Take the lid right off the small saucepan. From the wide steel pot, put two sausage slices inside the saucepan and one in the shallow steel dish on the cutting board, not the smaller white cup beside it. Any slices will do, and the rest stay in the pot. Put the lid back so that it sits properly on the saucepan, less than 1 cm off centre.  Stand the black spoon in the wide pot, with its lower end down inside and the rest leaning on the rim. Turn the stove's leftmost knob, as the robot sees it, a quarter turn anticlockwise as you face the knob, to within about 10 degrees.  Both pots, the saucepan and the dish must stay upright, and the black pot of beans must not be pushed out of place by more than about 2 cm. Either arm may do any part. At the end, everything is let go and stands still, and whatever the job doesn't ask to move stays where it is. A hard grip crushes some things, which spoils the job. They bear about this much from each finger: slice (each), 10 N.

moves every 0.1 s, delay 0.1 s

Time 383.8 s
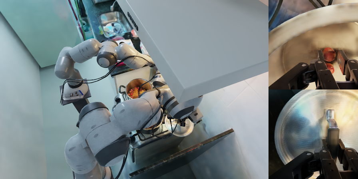C556 R569744354500600500517500598017e472633298 L562796412499600500540501592026e456680441

L500483500
L499469500
L498463499
L498457499
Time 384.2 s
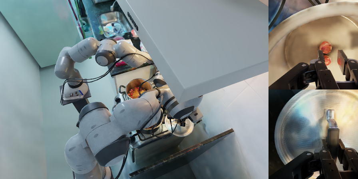C556 R569744354500600500517500598017e472633298 L562785412500600501540500591026e454675441

L498454500
L498454500
L498456499
L499464498
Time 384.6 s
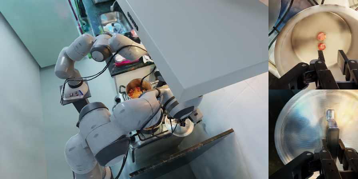C556 R569744354500600500517500598017e472633298 L562765412500600501540500591026e450667441

L499470499
L499486499
L499498499
L500504499
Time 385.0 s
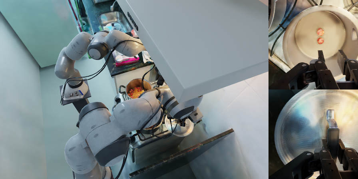C556 R569744354500600500517500598017e472633298 L562757412499600501540500591026e448664441

L501502499
hold
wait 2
L491501503
L482501506
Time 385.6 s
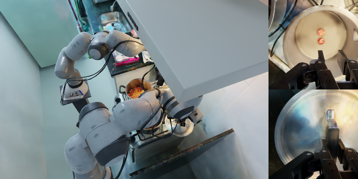C556 R569744354500600500517500598017e472633298 L561758412499600500540500591026e447662442

L474501509500499500500
L473500510
L473502509499499499500
L474501509
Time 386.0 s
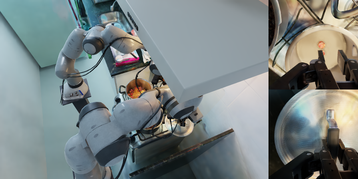C556 R569744354500600500517500598017e472633298 L551758416499600500539500592026e441654444

L473501510500499500500
L474501509
L474501508500498499500
L474501509
